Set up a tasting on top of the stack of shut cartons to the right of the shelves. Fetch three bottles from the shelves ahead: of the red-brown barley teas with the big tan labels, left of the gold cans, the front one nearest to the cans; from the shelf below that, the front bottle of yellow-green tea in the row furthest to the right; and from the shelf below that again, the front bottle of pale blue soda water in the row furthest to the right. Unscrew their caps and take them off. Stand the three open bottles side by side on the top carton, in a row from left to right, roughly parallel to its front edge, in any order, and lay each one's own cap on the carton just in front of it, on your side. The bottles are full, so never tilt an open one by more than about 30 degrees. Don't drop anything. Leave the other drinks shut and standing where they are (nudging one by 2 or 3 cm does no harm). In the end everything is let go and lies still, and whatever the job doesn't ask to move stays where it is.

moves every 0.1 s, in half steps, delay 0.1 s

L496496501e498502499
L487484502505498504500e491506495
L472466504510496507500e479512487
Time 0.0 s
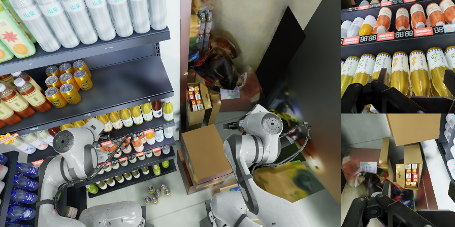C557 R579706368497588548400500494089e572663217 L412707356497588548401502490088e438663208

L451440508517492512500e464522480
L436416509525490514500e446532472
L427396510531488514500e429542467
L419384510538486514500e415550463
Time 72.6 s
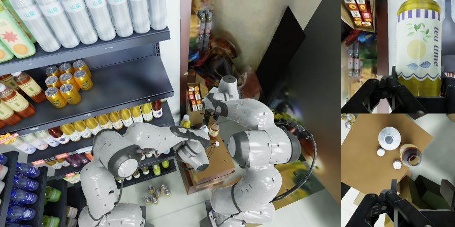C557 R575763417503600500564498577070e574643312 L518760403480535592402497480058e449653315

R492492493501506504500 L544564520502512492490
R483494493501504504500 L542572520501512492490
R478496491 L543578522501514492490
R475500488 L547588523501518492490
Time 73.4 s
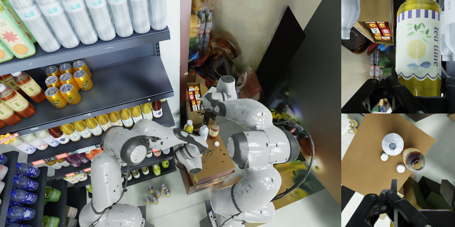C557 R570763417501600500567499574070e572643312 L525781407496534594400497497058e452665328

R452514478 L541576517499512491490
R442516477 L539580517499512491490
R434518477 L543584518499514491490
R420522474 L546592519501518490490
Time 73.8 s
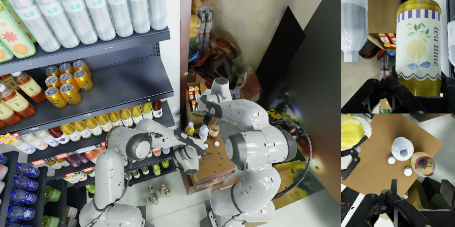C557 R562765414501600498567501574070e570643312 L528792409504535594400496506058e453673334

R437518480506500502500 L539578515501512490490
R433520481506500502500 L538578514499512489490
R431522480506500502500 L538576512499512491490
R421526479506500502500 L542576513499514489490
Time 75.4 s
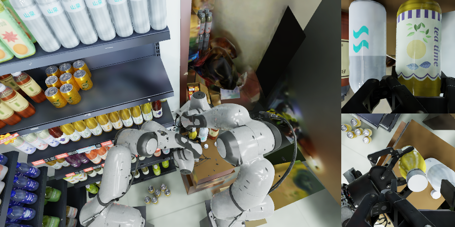C557 R534783406500600498568502573070e564647319 L536814413521535591402500522058e457690341

R501524509507496498500e484506510
R500526506506496500500 L497498503
R496526505506496502500 L495498503
R498522506 L496498499
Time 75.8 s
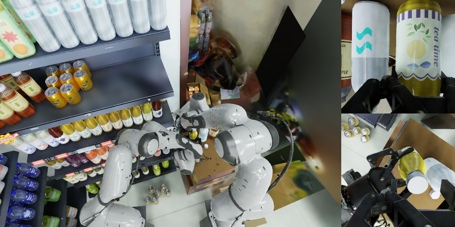C557 R535785407501600499568500574070e563648320 L536814413521534592402501522058e458691341

R499518504
R499514504
R499512504
R497510503
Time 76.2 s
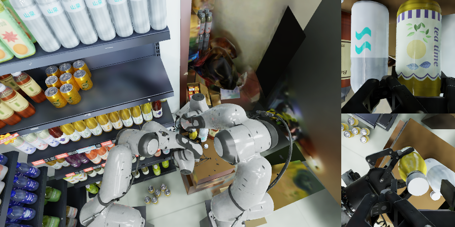C557 R535786407501600499568500573070e563648321 L536815413521534592402501522058e458691341

R497510503 L499498497
R497510501 L499496497
R500508500 L499496497
L499496497
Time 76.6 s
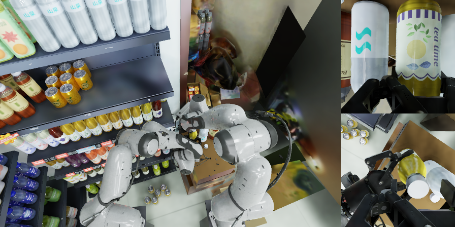C557 R534788407501600500568499574070e562649321 L536815413521534592402501522058e458691341

L499496497
L499496497
L498496499
L498496499
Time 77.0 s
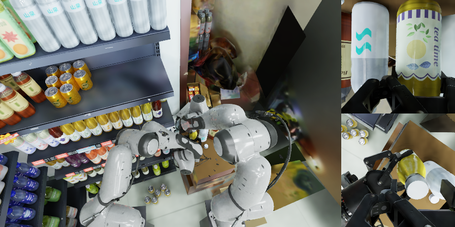C557 R535788407500600501567499574070e562649322 L536815413521535591402501522058e458691341

L498496499
L498496499
L497496501
L499496502
hold
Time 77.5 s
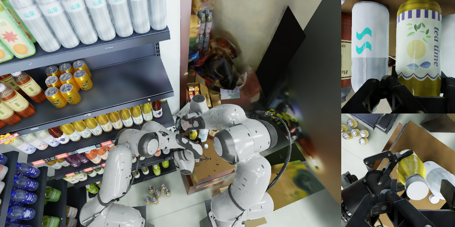C557 R534788407500600501567499575070e562649322 L536814412521535591402501522058e458691341

hold
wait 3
R500498494
R499498489
R499498489500500500460
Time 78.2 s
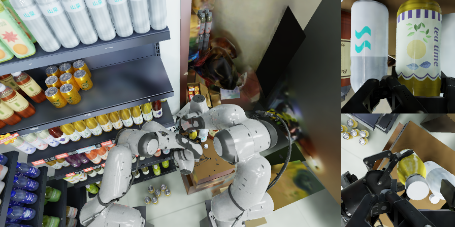C557 R534788407500600501567499574070e562649322 L536814413521534592402501522058e458691341

R499498489500500500460
R499496491500500500460
R501496492500500500460
R500496494500500500460
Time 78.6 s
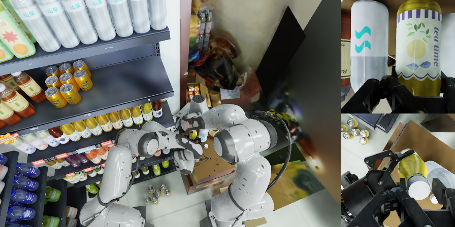C557 R534788407500600501567499575042e562649322 L536814413521535591402501522058e458691341

R502498494500500500463
R503498497500502500467
R503500497500502500467
R503500497500502500467
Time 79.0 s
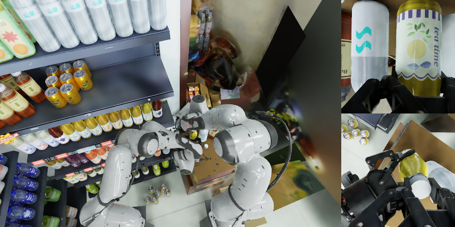C557 R534788406500600501567499575033e562648321 L536814412521535591403501522058e458691341

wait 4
R501500498498454499490
R501498498499406497490
R501498498501368498490
R501498498501350498490
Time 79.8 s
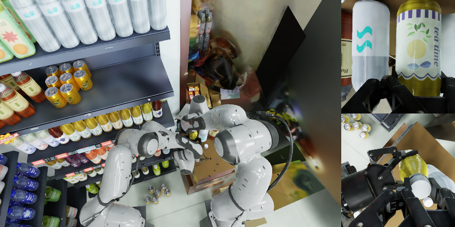C557 R534788406499600501546499589033e563648321 L536814412521535591403502522058e458691341

R502498501501342498490
R502498501501338496490 L497504501
R503498503501336496490 L498504499
R503500503499336496490 L498504499
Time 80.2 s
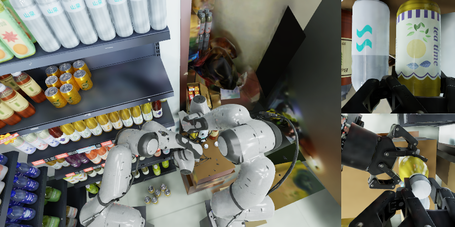C557 R535787406498600501470498595033e566648321 L536814413521534591402502522058e458690341

R503500505499338496490e512504508 L498506499
R503502503499338496490e512506510 L499504497
R503504503499336496490 L501504498
R505504504499334496490
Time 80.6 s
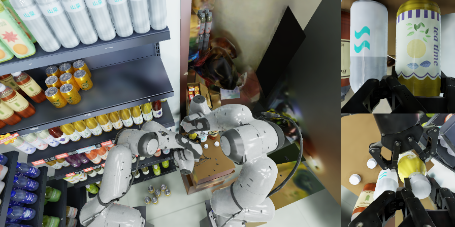C557 R535786406497600501410497543033e568648321 L536814413521535591402501522058e458691341

R505498506497382495490 L503506499
R505494506497428495490 L503512499
R505486506497464495490 L503518499
R505480506497480495490 L504520499
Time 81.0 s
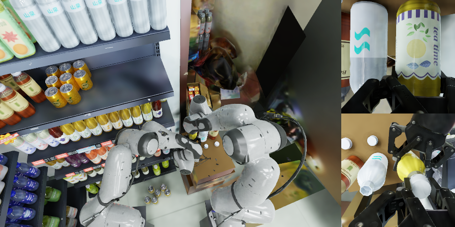C557 R535786407497600501401497490033e570648320 L536815412521535591402501522058e458691341

R506476508497488495490 L504520501
R506472508497492495490 L505518504
R505472510497494495490 L507514504
R505470510499494497490 L509514505
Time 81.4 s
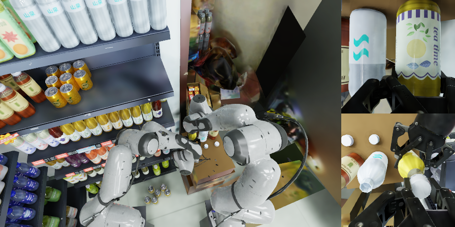C557 R535784406498600500401498485033e570647319 L535817412520536591402501521058e458692342

R503470509499494497490 L510516503
R503474509 L510514503
R502480507 L512510502
R500486506 L512506502e518510497
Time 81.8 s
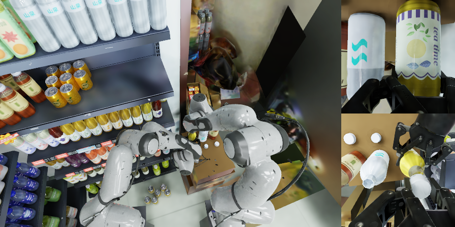C557 R535781407498600501401499484033e570646318 L534819412520536591402501521058e458694342

R500490506 L514504502
R500490506 L514502502
R499490508 L512502502
R499492510 L510502501
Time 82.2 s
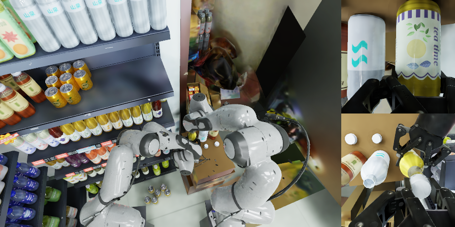C557 R536781407499600500401499483033e570646317 L535819413520536591402500521058e459694342

R498496508 L506502500
R499500504 L503502499
hold
R498504499
